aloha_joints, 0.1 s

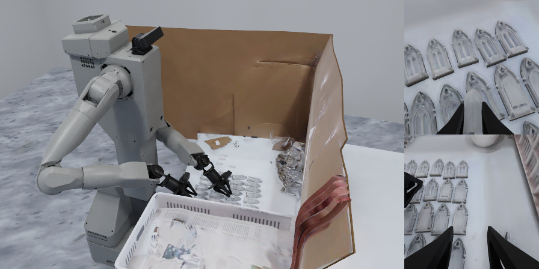R joints 22 -59 22 126 -61 -8 -35, 439 -262 125, 86 12 -50, 8 -99 -9, 36. L joints 4 -3 -36 -91 15 44 -30, 569 -114 52, 75 -14 -64, -24 -97 -8, 18. Camera 887 -1392 1306, -28 78 -56, 94 34 0
[0.068, -0.047, -0.628, -1.582, 0.260, 0.759, -0.528, 0.20, 0.380, -1.031, 0.379, 2.199, -1.056, -0.137, -0.614, 0.41]

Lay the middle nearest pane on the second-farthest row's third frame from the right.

[0.107, -0.070, -0.634, -1.508, 0.263, 0.724, -0.554, 0.14, 0.380, -1.031, 0.379, 2.199, -1.056, -0.137, -0.614, 0.41]
